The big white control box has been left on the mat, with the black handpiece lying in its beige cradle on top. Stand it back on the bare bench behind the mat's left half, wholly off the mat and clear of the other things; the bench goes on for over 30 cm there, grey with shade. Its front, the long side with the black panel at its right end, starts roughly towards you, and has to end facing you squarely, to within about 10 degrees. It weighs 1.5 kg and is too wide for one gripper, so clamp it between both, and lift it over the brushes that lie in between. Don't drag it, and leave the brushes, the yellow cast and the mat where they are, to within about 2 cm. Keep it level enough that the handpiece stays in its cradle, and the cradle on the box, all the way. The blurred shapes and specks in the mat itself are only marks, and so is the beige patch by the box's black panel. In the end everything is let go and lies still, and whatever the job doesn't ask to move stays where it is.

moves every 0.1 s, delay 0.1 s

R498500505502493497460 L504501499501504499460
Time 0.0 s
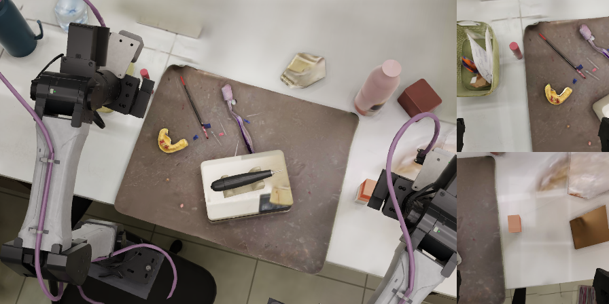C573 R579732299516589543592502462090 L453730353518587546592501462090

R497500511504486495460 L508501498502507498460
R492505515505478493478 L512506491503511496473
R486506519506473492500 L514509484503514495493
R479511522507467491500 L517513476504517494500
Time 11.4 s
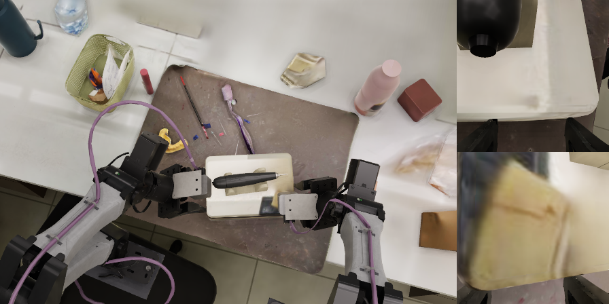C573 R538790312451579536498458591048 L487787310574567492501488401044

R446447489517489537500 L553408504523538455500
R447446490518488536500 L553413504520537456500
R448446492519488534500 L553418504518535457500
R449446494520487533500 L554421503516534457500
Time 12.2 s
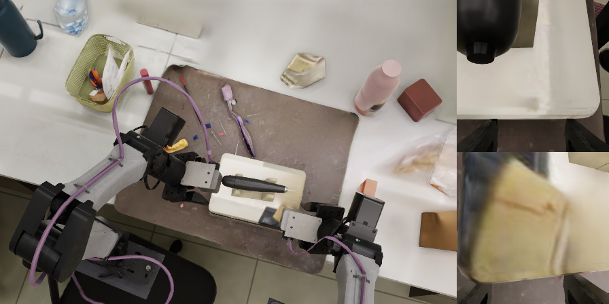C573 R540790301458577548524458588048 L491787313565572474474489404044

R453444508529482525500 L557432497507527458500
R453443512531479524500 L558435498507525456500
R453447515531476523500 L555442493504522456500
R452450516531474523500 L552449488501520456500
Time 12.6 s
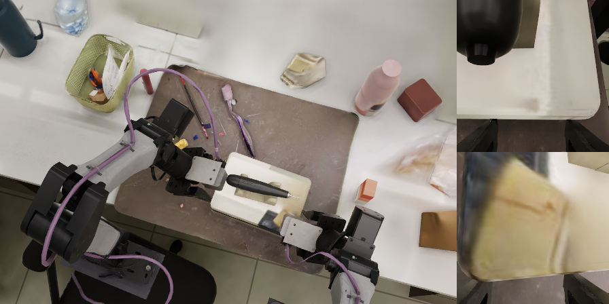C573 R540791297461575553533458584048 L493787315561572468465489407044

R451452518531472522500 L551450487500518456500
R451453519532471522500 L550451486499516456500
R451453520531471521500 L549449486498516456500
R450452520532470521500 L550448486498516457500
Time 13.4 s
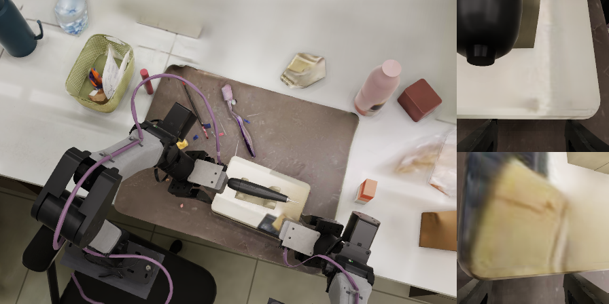C573 R540798296461575553535458584048 L493794315560572467463489408044

R455464510520476520500 L542455488498513466500
R457469507516478519500 L538460488497511470500
R460474505513480518500 L535465488497510473500
R462478503511481517500 L532470489497510476500
R462478503511481517500 L532470489497510476500
R462478503511481517500 L533469489497510476500
R462478503511481517500 L533469489497510476500
R462478503511481517500 L533469489497510476500
R462478503511481517500 L533469489497510476500
R462478503511481517500 L533469489497510476500
R462478503511481517500 L533469489497510476500
R462478503511481517500 L533469489497510476500
R469483501509486513500 L525477492498508483500
R477487498506491509500 L517485495498507490500
R483491498504493506500 L512490497498506494500
R490495498502496503500 L507494498499505497500
R495499498500497502500 L503498500500504499500
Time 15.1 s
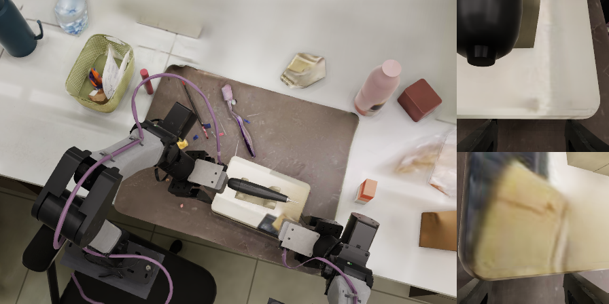C573 R540797296462575554535457583048 L493794315560573466462488408044

R500502497498498499500 L498502502501503502500
R501501496499498500500 L497500504503503500500
R502500495499497501500 L495498507505502498500
R502497497501496502500 L497494511511502493500
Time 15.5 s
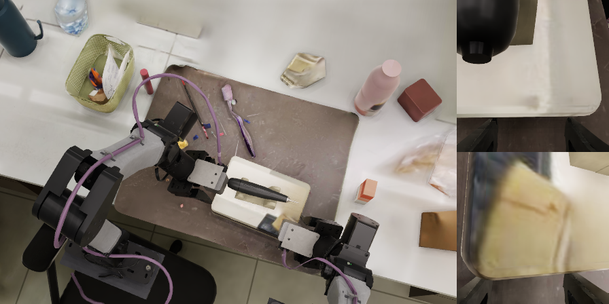C573 R540797295462575554535458584048 L493794315559574467460490409044

R501495498502495503500 L499491514517501488500
R502494502504494504500 L501489514525502483500
R503493504505494505500 L503489514530503479500
R503494505506494506500 L506489514533504476500
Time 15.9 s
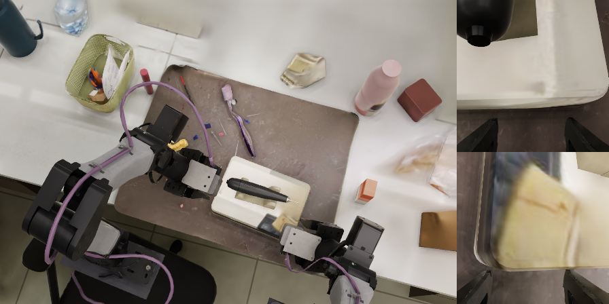C573 R539797294457573553534459585048 L491793318566572479460510409044

R503494506506494506500 L508488515534504474500
R502496506506495505500 L510490513532505476500
R503497507505496504500 L511490511531505477500
R503498507505497503500 L512494508524504482500
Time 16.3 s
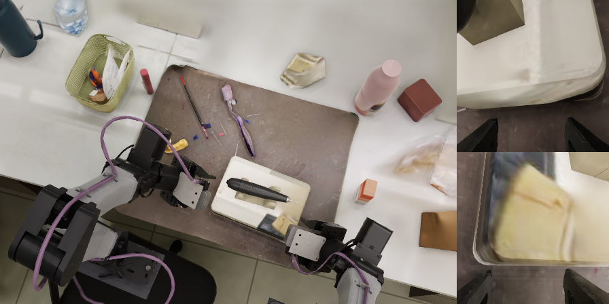C573 R540797294450568553534459585048 L491795318579562497464542417044

R504500507504498502500 L511497505517503486500
R503500506503498501500 L509501500508503492500
R503500505 L507504494501503496500
R503500505 L505501494499503497500
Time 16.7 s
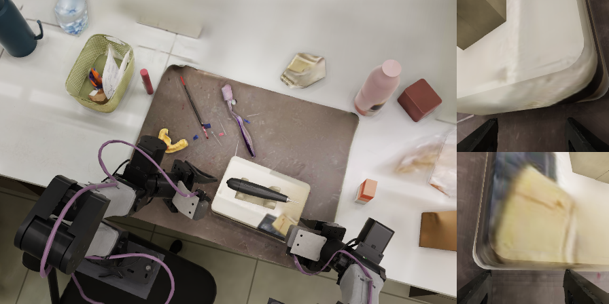C573 R539798294447566553535459585048 L492798318584554503467556424044

R504499504 L503500496499502498500
R503499504 L502499498
R503499503 L502499497
R503499503 L501500497
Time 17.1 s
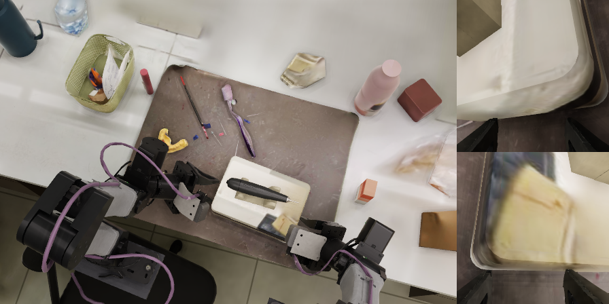C573 R539798295447565554534459584048 L493798317584554503466557425044

R503499503 L501500497
R503499503 L501500497
R503499503 L501500497497501499500
R503499503 L501500497497501499500
R503499503 L501500497497501499500
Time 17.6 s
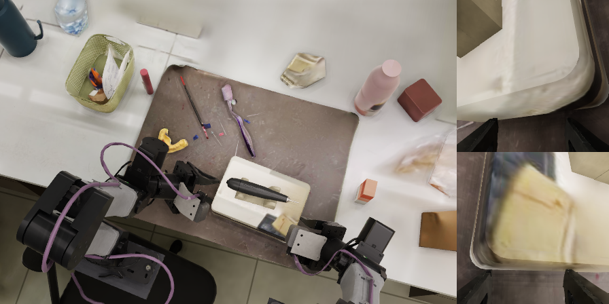C573 R539798295446565554534458584048 L493798317585553503467557425044

R502499502 L501500497
L501500497
L501500497
L501500498
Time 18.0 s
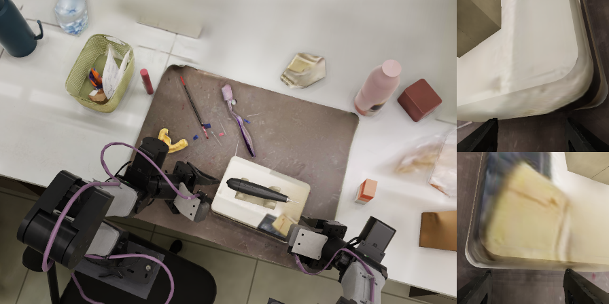C573 R540798295446565554533458584048 L493798317585553502466556424044

hold
hold
hold
hold
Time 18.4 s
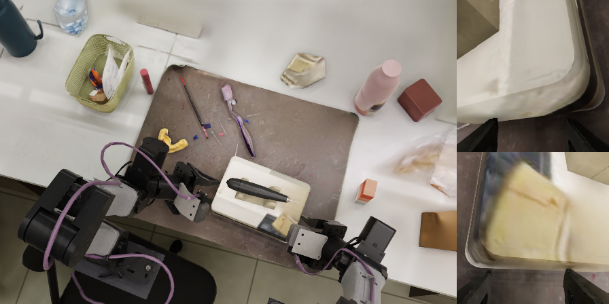C573 R540798295446565554533458584048 L493798317585553501466556424044

R502500501499501500500 L501495502
R503500502 L502492504
R502500502 L503491504
R500501501 L504492503501500499500
